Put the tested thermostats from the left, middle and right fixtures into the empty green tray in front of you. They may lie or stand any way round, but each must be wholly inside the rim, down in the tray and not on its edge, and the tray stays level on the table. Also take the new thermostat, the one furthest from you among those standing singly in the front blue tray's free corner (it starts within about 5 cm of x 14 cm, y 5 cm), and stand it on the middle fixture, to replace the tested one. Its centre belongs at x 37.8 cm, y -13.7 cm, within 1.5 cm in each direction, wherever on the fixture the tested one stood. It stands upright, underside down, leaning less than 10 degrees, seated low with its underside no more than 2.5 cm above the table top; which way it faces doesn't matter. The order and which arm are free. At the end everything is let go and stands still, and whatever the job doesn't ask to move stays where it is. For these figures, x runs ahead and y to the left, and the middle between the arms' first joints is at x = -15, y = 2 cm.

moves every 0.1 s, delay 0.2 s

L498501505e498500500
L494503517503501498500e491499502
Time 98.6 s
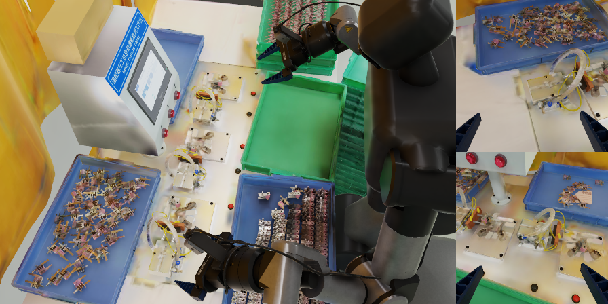C553 R524747515417556495493498600101e636736497 L475752361428560534542499591101e579742342

L488506535505503496500e482498503
L484508551505505494500e473496505
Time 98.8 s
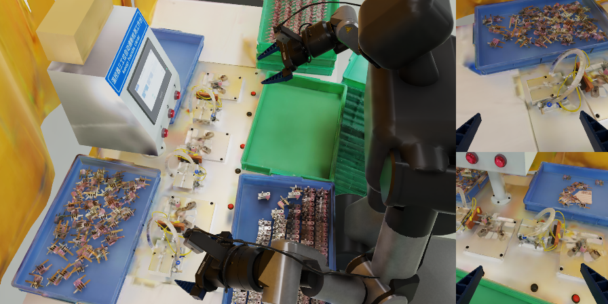C553 R524747515417556495493498600101e636736497 L474753364429561535542497591101e577742342

L483510563505506492500e467494507
L485513570504506491500e463492509
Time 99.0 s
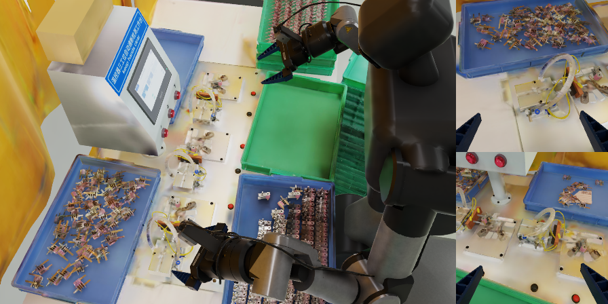C553 R524747515417556495493498600101e636736497 L470756377434563541545489589101e571741344

L488516573501506491500e462489510
L493518571498505491500e461487512
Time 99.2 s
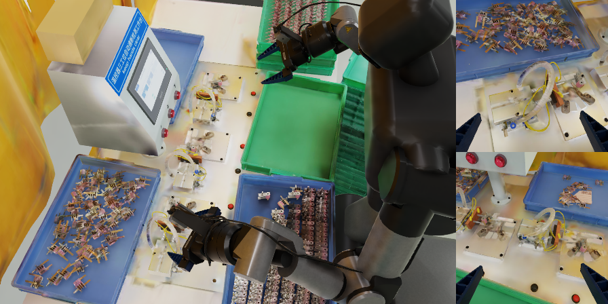C553 R524747515417556495493498600101e636736497 L467759392440567545547483587101e563739345

L496520563494504492500e462484513
L497522553492503494500e464482512
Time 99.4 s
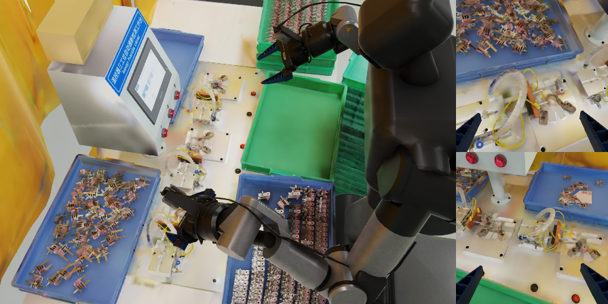C553 R524747515417556495493498600101e636736497 L466763406446572545547482586101e556737348

L497521541490501496500e467481512
L496520528489500498500e471481511
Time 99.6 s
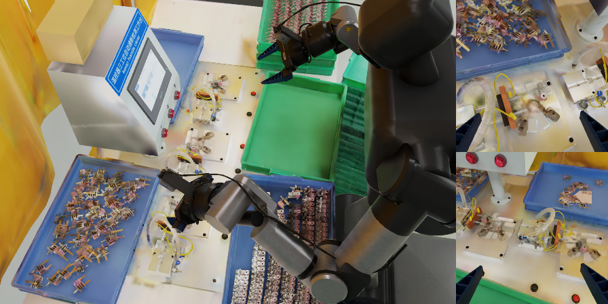C553 R524747515417556495493498600101e636736497 L465768416450576541547485587101e548733351

L494517518489499500500e476482510
L493514508490498501500e481484508
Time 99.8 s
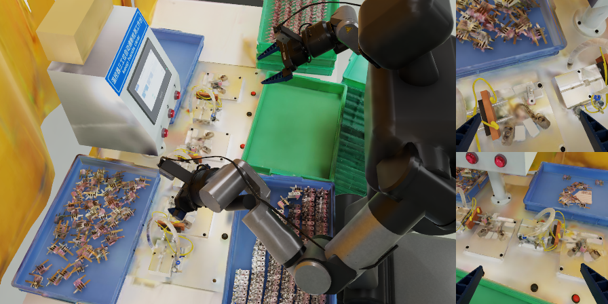C553 R524747515417556495493498600101e636736497 L465771420451579536547489588101e544730352

L493509504492499502500e486488506
L495505501495499502500e492493503
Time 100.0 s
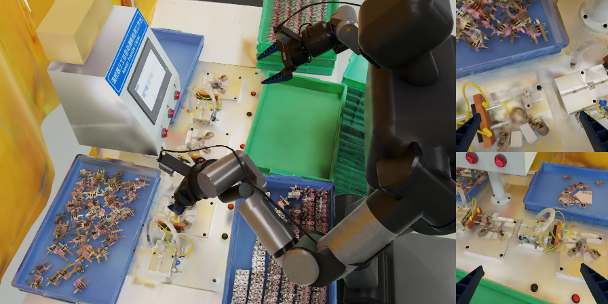C553 R524747515417556495493498600101e636736497 L464775422450581529545495589101e540727354

L497502500e497497501
hold
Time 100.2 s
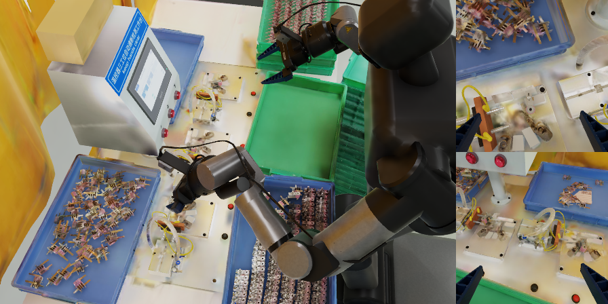C553 R524747515417556495493498600101e636736497 L463776423449582526544499590101e538725355

hold
hold
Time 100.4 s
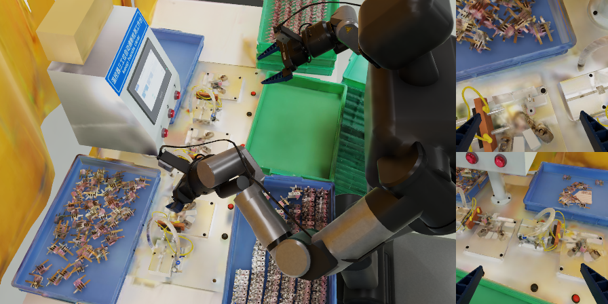C553 R524747515417556495493498600101e636736497 L462776422448582525544500590101e538725355

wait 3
R499501502e499500501
R494505506e494501503
R488511511499501499500e488503506
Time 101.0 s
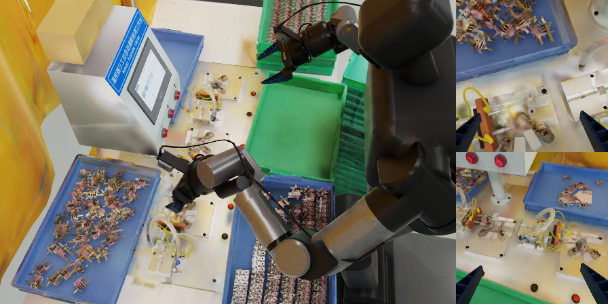C553 R523747516417556495493498600101e635736498 L462776422448582525544500590101e538725355

R482516516498501498500e482504510
R477520520498501498500e477504512
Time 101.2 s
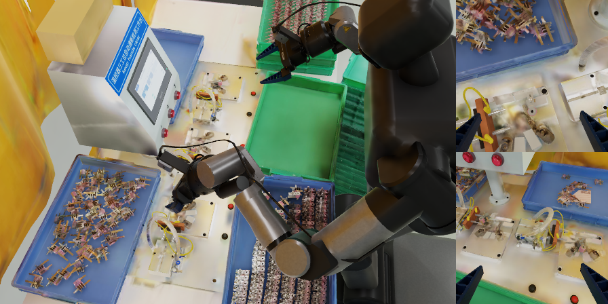C553 R521750518418557495493500600101e632736499 L462776422448582525544500590101e538725355

R474523523499501497500e473503513
R471526523499501496500e469502514
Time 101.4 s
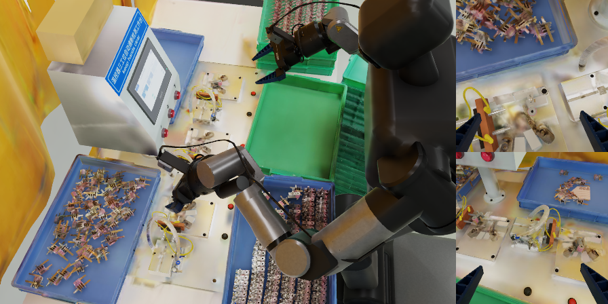C553 R517753522419558495494501600101e629737501 L462776422448582525544500590101e538725355

R469527524499500496500e466501515
R469529524499500496500e465499515
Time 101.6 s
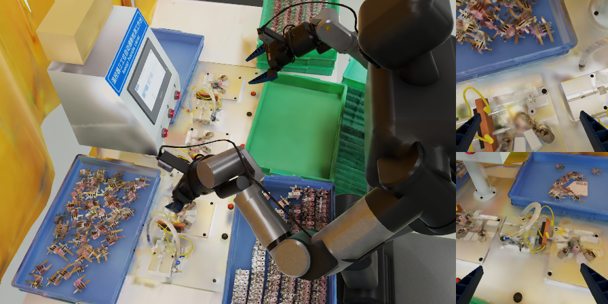C553 R512759527421561495495501600101e623737504 L462776422448582525544500590101e538725355

R469528524499501495500e464497514
R471527523500501494500e464495514
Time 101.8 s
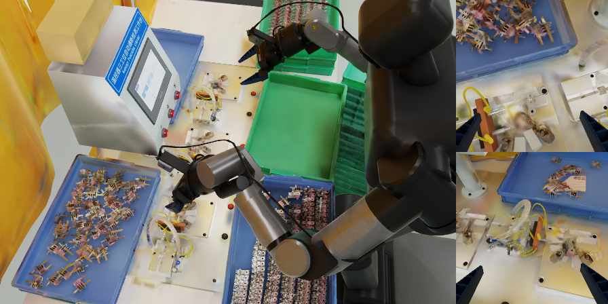C553 R506766532422563495495502600101e616737507 L462776422448582525544500590101e538725355

R473523522501500495500e465493513
R477521520501500494500e468492511
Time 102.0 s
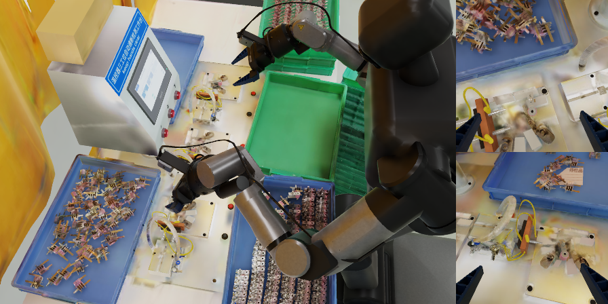C553 R499773538426567495496502600101e607736510 L462776422448582525544500590101e538725355

R481519518501501494500e471491510
R483514515502500496500e476491508
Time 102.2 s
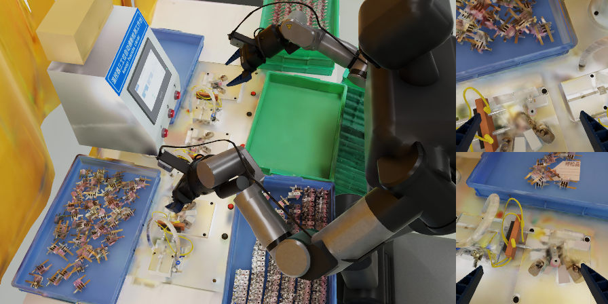C553 R495778542429571496497502600101e601734513 L462776422448582525544500590101e538725355

R488511513502500496500e480492506
R491508510501501497500e485493504
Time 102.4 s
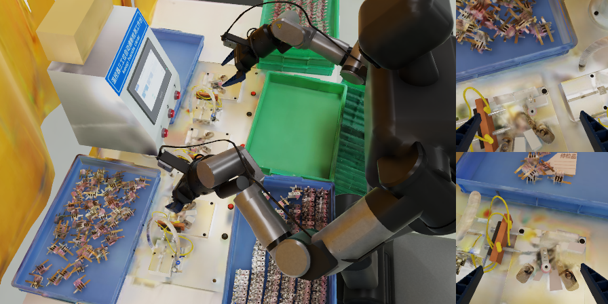C553 R493780545431572497497501600101e597733514 L462776422448582525544500590101e538725355

R494504506e491496503
R498501502e496498501
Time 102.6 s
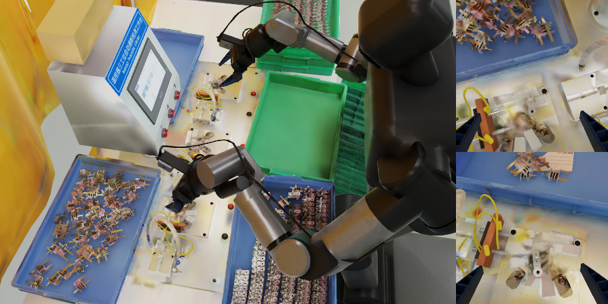C553 R491782547433574498498501600101e594732515 L462776422448582525544500590101e538725355

hold
hold
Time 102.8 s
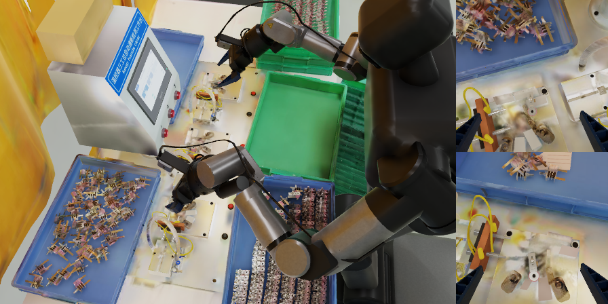C553 R491783548433574498498500600101e593731515 L462776422448582525544500590101e538725355

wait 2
R498504500500499500460 L498507501500500500460
R496508500500499499460 L496514502500500500460
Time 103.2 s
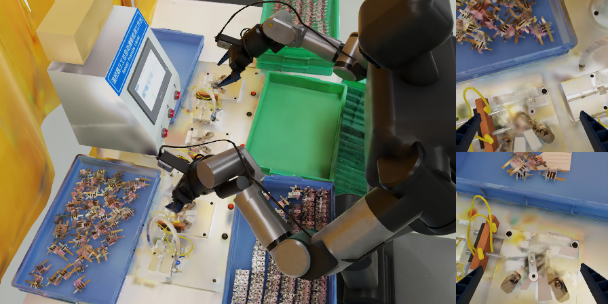C553 R490783548433574498497500600094e593731515 L462776422448582525544500590094e538725355

R496510500500500499460 L497518503500500499460
R495510500500500500462 L496519503500500499463
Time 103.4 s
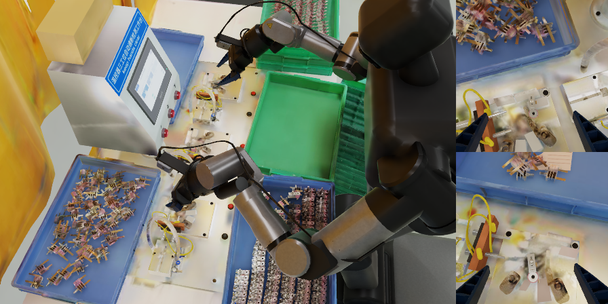C553 R490784548433575498497500600069e592731515 L461779423448582525544500590068e538725356

R496510499500500500474 L496518504500500499475
R496509498500500500489 L496516504500500500490
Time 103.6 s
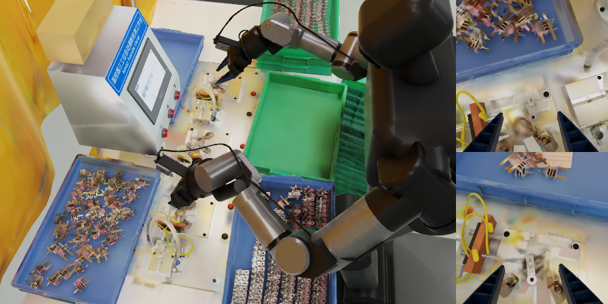C553 R489786548433575498497500600041e591731515 L460783423448582525544500590041e538726357

R496509498 L496514503
R496509498 L497514503
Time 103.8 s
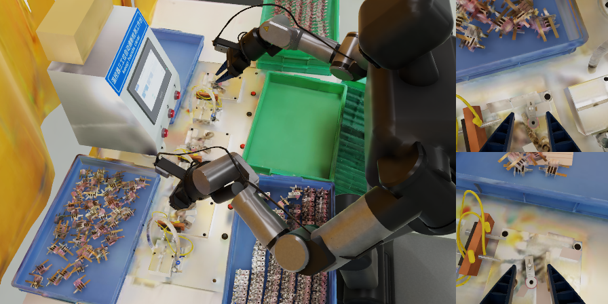C553 R488788548433575498497500600031e590731514 L459786424448582525544500590031e538726359

R497507498 L498512503
R497506499 L498510503
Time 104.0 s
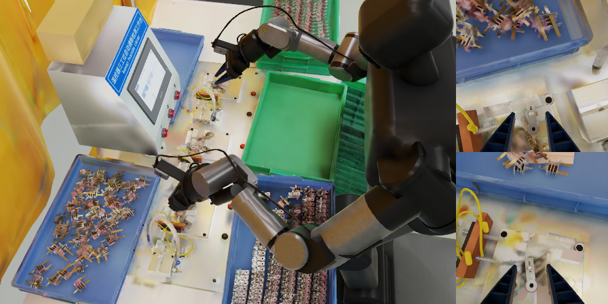C553 R488790548433575498497499600031e589731514 L458789424448582525544500590031e538727360

R498504499500500500469 L499506502500500499469
R499502498499500500469 L500502501500500499469
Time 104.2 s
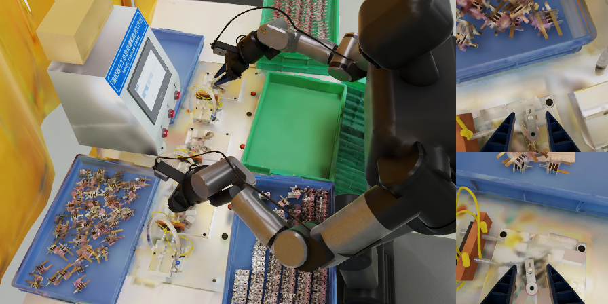C553 R487791548434575499497499600031e588731514 L457791424448582525544500590031e538727361

R499501499500500500483 L501500502501500500483
R500501499500500500488 L501500501501500500487
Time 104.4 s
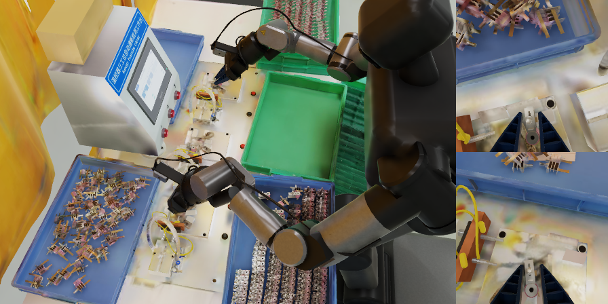C553 R487791548433575498497500600012e588731514 L457791425449582525544500590013e538727362

R500501499500500500488 L501500501500500500488
R500501499500500500488 L501500500500500500488
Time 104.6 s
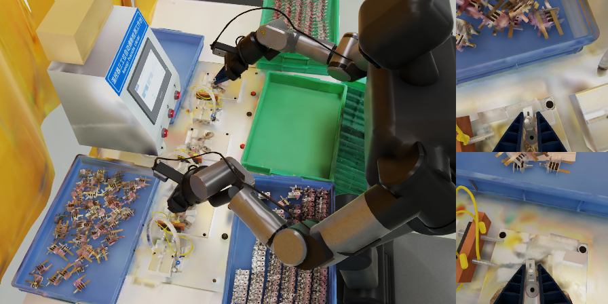C553 R487791548433575498497499600012e588731513 L457791425448582525544500590013e538727362

R500486499 L501485501
R500471499 L501470501
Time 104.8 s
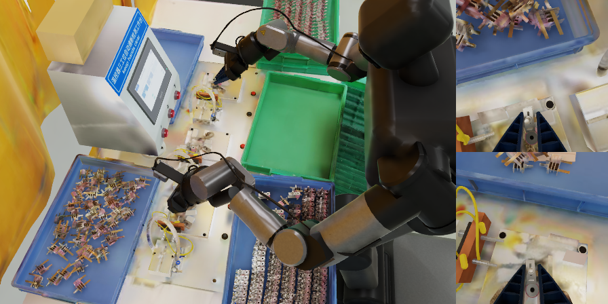C553 R487790547434575498497500600012e588731514 L457790424449582525544500590013e538726361

R515466497501498501490 L512465511501507500490
R531470493501497500490 L526468519501514500490
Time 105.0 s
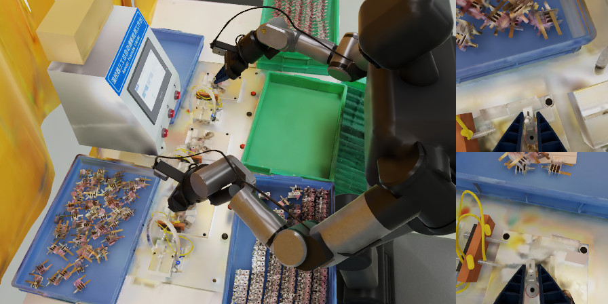C553 R488783547433574498496500600012e591731515 L458784425449582526546500589013e537725360

R541476491500497499490 L534472523501516500490
R541475491500497500490 L535476523500515500490
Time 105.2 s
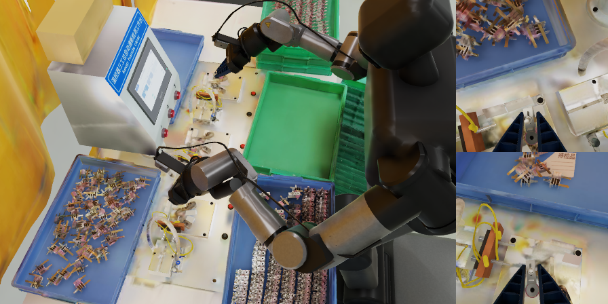C553 R494777544433575496494500600012e597731516 L464777430452582532556500583013e537724357

R542477491501497500490 L535477523500515500490
R541477491501497500490 L534476523500516500490e491487492
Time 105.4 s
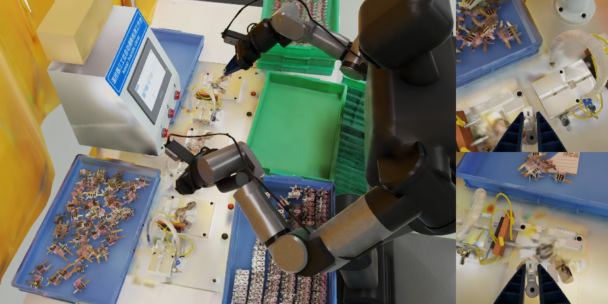C553 R503771542433574494492500600012e605732516 L472772434456582537564500576013e537724356

R525488496e527492508 L519485513500509500490e491488493
R508498501e512493508 L505495503
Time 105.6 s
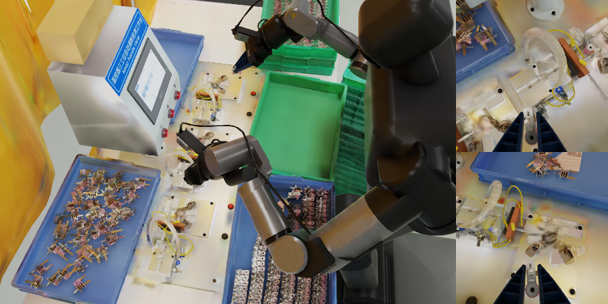C553 R509767540433574493490500599012e612731517 L478768438460582541572500570013e535721354

R503502500
hold
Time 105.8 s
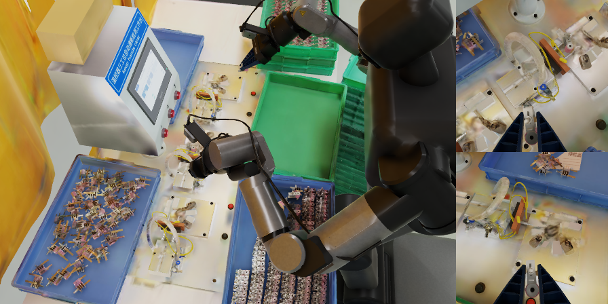C553 R511767540433574493490500599012e614730518 L478768439460582541572500569013e534721354

hold
hold
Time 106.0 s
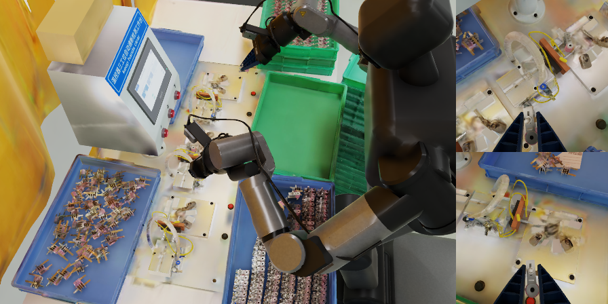C553 R511767540433574493490500599012e614730518 L478767439460582541572500569013e534721354

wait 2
L513505514500507500490e500502505
L549518546499523499490e501505517
L592530576499540499490e502509530
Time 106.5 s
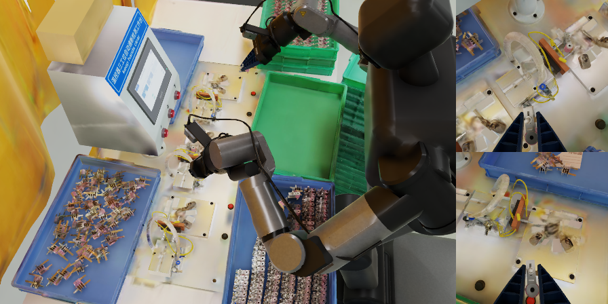C553 R511767540434574493490500599012e614730518 L484769444464582544578500562013e534721356

L618532581500548499490e504510536
L614527563501544500490e505508533
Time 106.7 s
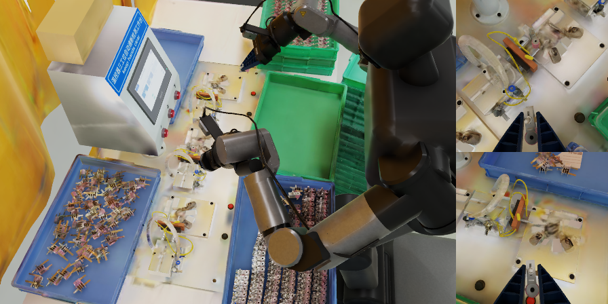C553 R511767540434574493490500599012e614730518 L498774456476583551591501542012e535723360

L578517537501529500490e504504523
L531507513500511500490e501501510
